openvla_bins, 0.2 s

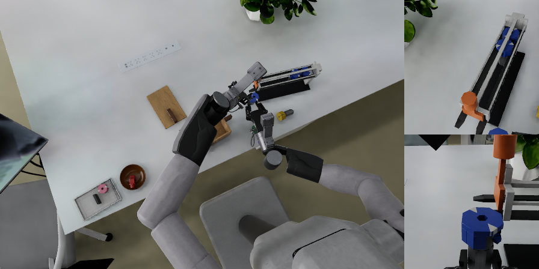R 211 -132 1090, -24 -89 38, 97 -24 5, 25. L 157 -165 962, 46 -34 82, 66 75 -6, 47. Camera 1120, 0 -22 -98

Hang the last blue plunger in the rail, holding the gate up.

128 128 128 128 128 128 44 130 124 128 122 137 111 165
